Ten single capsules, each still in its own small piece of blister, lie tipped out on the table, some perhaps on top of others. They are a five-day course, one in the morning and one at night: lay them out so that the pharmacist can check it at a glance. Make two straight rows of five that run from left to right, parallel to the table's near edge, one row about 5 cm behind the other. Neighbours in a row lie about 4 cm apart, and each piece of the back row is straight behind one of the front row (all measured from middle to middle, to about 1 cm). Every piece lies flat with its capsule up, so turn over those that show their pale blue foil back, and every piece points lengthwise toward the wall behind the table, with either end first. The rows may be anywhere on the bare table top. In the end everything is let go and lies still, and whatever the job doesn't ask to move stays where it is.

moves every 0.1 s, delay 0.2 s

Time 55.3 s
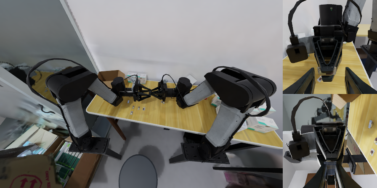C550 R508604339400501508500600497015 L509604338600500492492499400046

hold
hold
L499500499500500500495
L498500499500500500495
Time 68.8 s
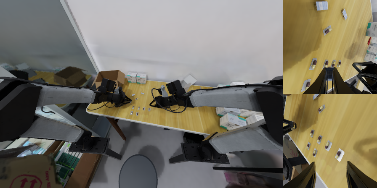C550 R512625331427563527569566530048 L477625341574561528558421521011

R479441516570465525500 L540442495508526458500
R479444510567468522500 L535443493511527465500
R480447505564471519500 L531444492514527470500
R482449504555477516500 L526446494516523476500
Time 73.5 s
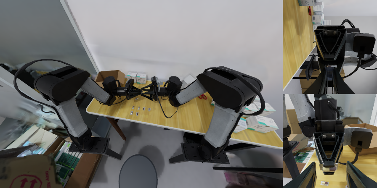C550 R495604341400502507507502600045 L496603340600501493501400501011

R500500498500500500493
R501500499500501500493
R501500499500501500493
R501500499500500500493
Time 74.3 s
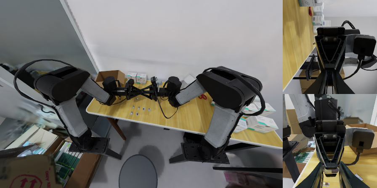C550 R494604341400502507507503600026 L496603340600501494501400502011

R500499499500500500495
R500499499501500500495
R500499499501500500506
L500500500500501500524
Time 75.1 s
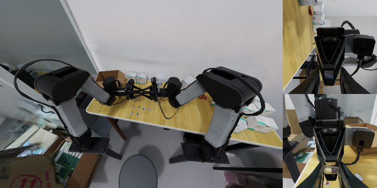C550 R495604340400502508508503600025 L496604340600501493501400502033

R525498497492513492500 L472505509508482509500
R523503494489518485500 L474511517516477518500
R520513493486521479500 L476522527520474526500
R516529490484521471500 L478537533521477537500
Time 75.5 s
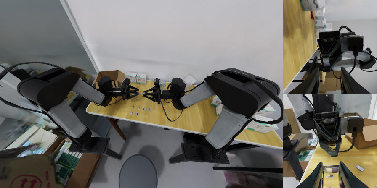C550 R500604337401506513514508599025 L490601340600504502504400495033

R513542486481519465500 L478547535520481545500
R512552481481514457500 L479549536519491554500
R513553481482510452500 L480550533518499560500
R512550481484504446500 L481552526514511563500
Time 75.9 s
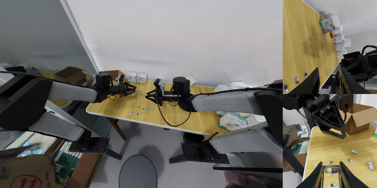C550 R503606332409531529534512593025 L485605350592528528535410475033

R514549477485499441500 L479559519508518566500
R517552475486493437500 L476563511501525565500
R523556473486489435500 L475559505498530563500
R528551474487487439500 L475552500494535558500
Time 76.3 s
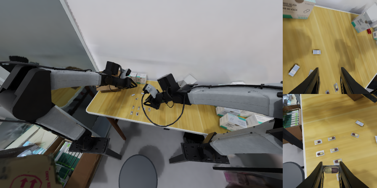C550 R500616327434572523539507592025 L484612362568566532572447455033

R529542477488486446500 L475548497492538555500
R528535482490488458500 L475544492489537549500
R525532486491491468500 L474541488487536544500
R522527490493495479500 L475534485486529535500
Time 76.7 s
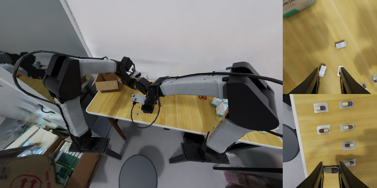C550 R500630321479598506528500596025 L483623369534592517570487430033

R516522493495497487500 L477527485487523528500
R510511496497498493500 L480519486490515519500
R507506497498498496500 L484513487492509514500
R506505497498498496500 L488510489493505509500
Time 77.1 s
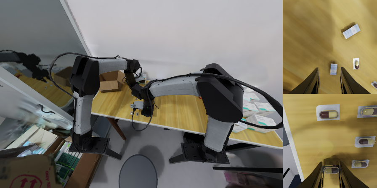C550 R504638319497600500523500597025 L480631369509599505550500413033

R506505496498499496500 L492509492494502507500
R506505496498499496500 L494510492495501506500
R506505496497499496500 L494511493495501506500
R506504496497499496500 L495510493495501505500
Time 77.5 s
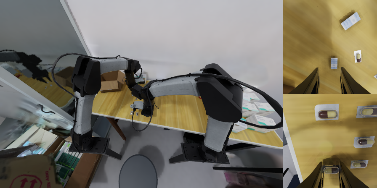C550 R504639319498600501522499597025 L478631368504600503545501411033

R505503496498499497500 L496506495497500503500
R503500498 L498501498
R501498499
hold
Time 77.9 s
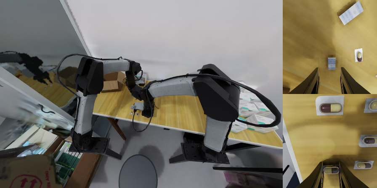C550 R505640318501600499521501598025 L477634366500600498544499410033

hold
hold
R499498501
R499498501
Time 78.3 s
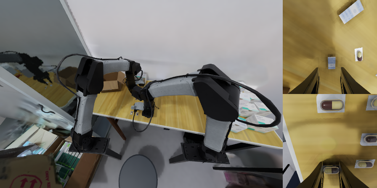C550 R506640318502600498521501598025 L477634366499600498544499410033

R499498501
R499498501
R499498501
R499499501
R499498501500500501518 L502500499
R499497501500500501518 L504501498
R498491502500500501511 L504505499
R497485503 L503509500
R496476503 L501513500
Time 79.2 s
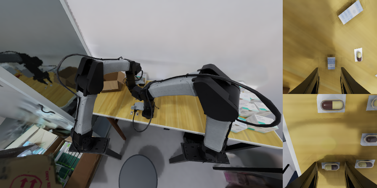C550 R506640318502600498521501598042 L477634365499600499544499410033

R498471502 L499517499
R500477501 L499517498
R502484499 L499515498
R502492499 L499511499
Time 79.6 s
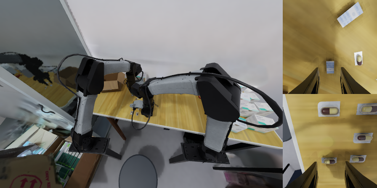C550 R505635319501600499521501598042 L478636365500600499544499410033

R501495500 L500509500
R500495501 L500507500
R499495501 L499506499
R499495502 L499506499
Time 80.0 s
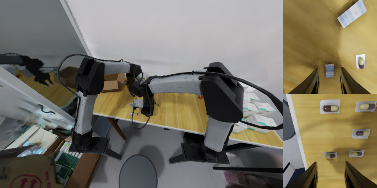C550 R505633318502600498521501598042 L478638365500600500544500410033

R499496502 L499506499
R499497502 L499506499
R499498501 L499506499
L499505498
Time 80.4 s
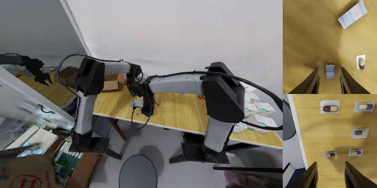C550 R505632318501600499521501598042 L478638365500600500544500410033

L499504499
L499504499
L499503499
hold
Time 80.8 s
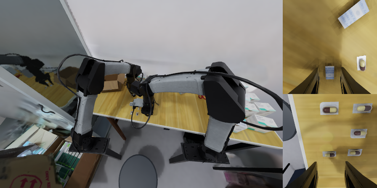C550 R505632319501600499521501598042 L478639365500600499545500411033

hold
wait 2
R500501500500501500507 L500499501500501500494
R500501500500501500507 L500500501500501500494
L500499500500501500488
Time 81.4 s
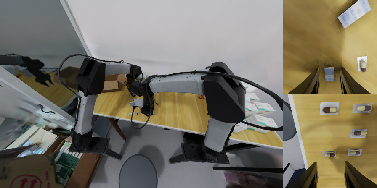C550 R505632319501600499521501598043 L478640365499600499545499411032

L500499500500501500488
L500499500500500500488
L500499500500500500490
L500485500500500500491
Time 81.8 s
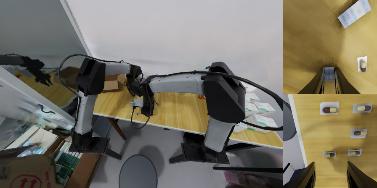C550 R505632319501600499521501598048 L478640365499600499545499411017

L500470500500500500493
R500490500501502504500 L502454499504492492495
R500479501502504509500 L503443498508483484495
R500469503504508520500 L506444491510473473504
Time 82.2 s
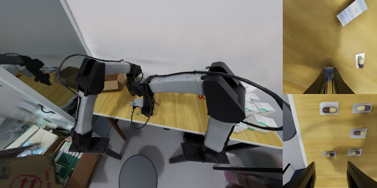C550 R505632319501600499521501598048 L478637365499600499545499411011

R500465504505511529500 L510446492512465464500
R501475510506514539500 L515461494510462456500
R495484515508516547500 L521472497508461451500
R490488522510514553500 L527477498504463445500
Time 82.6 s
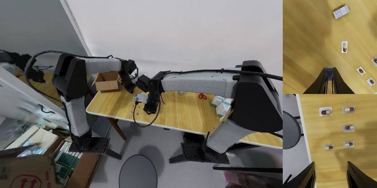C550 R508621319479597507532500595048 L475625358521597508568492427011

R483482529512512558500 L532473499503465440500
R478469535515506559500 L535460500499469436500
R476458537518502558500 L537446499496474433500
R475450536520495553500 L539436499492483433500
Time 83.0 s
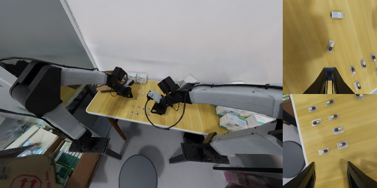C550 R513623322445581519547511588048 L477628350551584518580461455011

R478447533521490549500 L537432495488491435500
R478450529522484544500 L536432490485502440500
R480455522523479539500 L533434485482511445500
R479458513525477532500 L530441483484519455500
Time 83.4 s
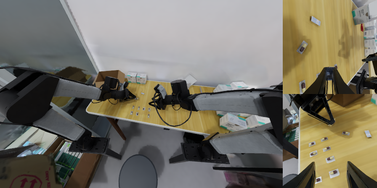C550 R509617333416545530543521588048 L484622346583550524554417484011

R480458507526476527500 L526445481487523462500
R480459503526479521500 L521449484494522472500
R483465500523482516500 L517455486500521478500
R491477496516488510500 L511459491505515485500
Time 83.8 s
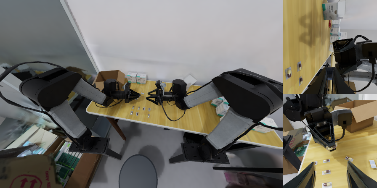C550 R504611340403515519521518596048 L493614343598517508517402505011

R495487495511492506500 L507468492507511490500
R498494496506495504500 L503476492507507493500
R499498498504497503500 L502481494507505495500
R499500499503498502500 L502484496507504496500
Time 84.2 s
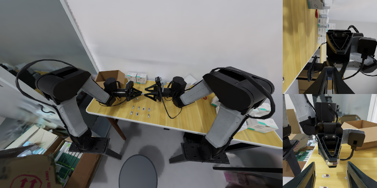C550 R501604340400503509510505599048 L495608342600505497505400508011

R499501499503499501500 L502486496506503497500
L502487497506503497500
L501490498504502498500
L501492500503501498500
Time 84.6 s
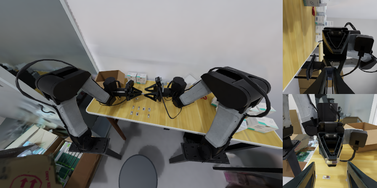C550 R500604340400502508508503600048 L496606341600502494503400505011

L500495500
L500496500
hold
hold
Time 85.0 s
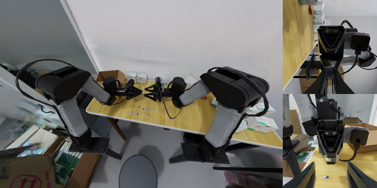C550 R500604340400501507508502600048 L496604340600501493501400502011

hold
hold
hold
hold
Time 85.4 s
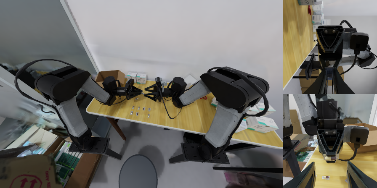C550 R500604340400501508508502600048 L496603340600500493501400502011

R491500503
R482501505
R480501503
R482503499
R491504499
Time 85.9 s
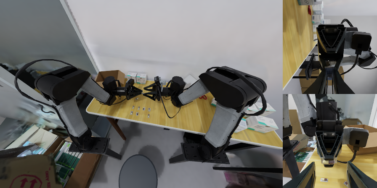C550 R498603341400501507507501600048 L496603340600500493501400502011

R496503501
R498503502
R498503501
R498502501
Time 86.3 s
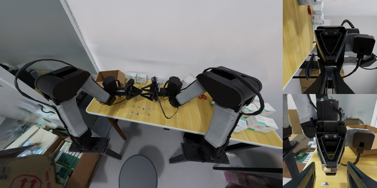C550 R495603340400501507507501600048 L496603340600500493501400502011

R498502501
R498502500
R498502500
hold
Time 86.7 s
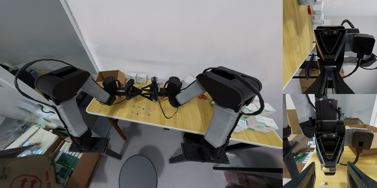C550 R495604341400501507508502600048 L496603340600500493501400502011

hold
hold
hold
hold
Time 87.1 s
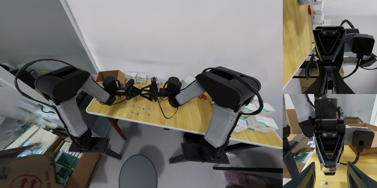C550 R494604341400502508508502600048 L496603340600501493501400502011

R500498499500500500495
R500497498500500500495
R500497498500500500493
R501496498500500500493
R501496498501500501493
R501495499501500501493
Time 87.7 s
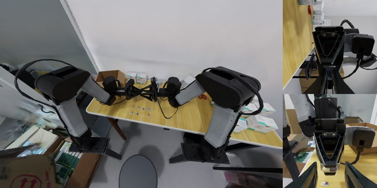C550 R494605341400502508508503600041 L496603340600501493501400502011

R501495499501500501493
R501495499501500501493
R501495499501500501493
R501495499501500501493
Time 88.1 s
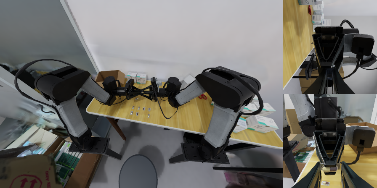C550 R494605341400502508508503600031 L496603340600501493501400502011

R501496499501500501493
R501496499501500501493
R501496499501500501495
R501496499501500501495
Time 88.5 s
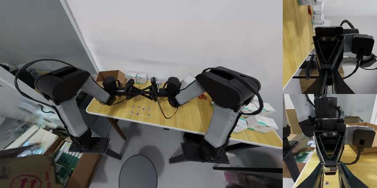C550 R494605341400502508508503600025 L496603340600500493501400502011

R501496499501500501506
R501497499
R501497499
R500497499
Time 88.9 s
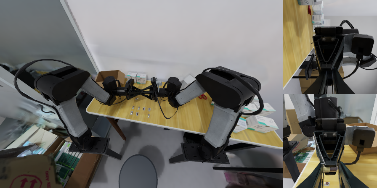C550 R494604340400502508508503600025 L496603340600500493501400502011

R500497499 L499502501
R500497500 L499502501
R500497500 L500502501
R500498500
R500498500
L500502500
L500502500
L500502500
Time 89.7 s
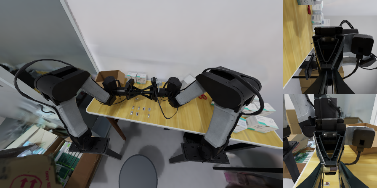C550 R494604340400502508508503600025 L496603340600500493500400502011

L500502500
L500502500
L500502500
L500502500500500501526
L500502500500500501526
R508501500499500499500 L492502501500499501516
R516508500497501497500 L484500502
R523510498494507493500 L479502505508491505500
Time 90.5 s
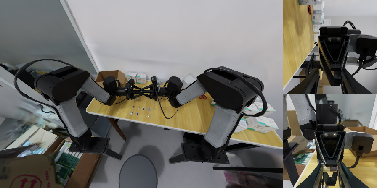C550 R494602340400500508508501600025 L496603340600501493501400502035

R528510498491514490500 L476503510516484509500
R527521496487519482500 L483502515529483516500
R526536497482524475500 L490506523537483522500
R526552498480524467500 L495517529540488532500
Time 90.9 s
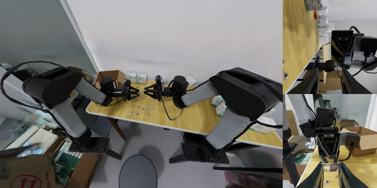C550 R500598338401502514514501599025 L491605341600507501507400495035

R526565496478524460500 L500522533541493539500
R524575491477518453500 L504523533542504545500
R524578486477514447500 L504526529541511550500
R526574485478506440500 L502529526537520552500
